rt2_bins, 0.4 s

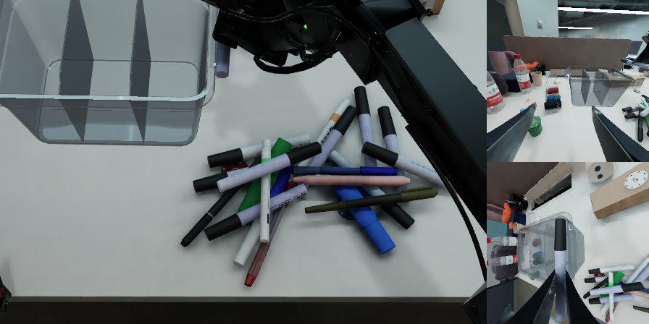R 468 16 212, 44 50 -75, -2 -83 -56, 15. L 250 300 178, 100 -1 -1, -1 -100 0, 88. Camera 0 1 847, 44 -1 -90, 2 -100 2

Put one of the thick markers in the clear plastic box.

0 137 148 120 134 127 132 255 128 128 128 128 128 128 0
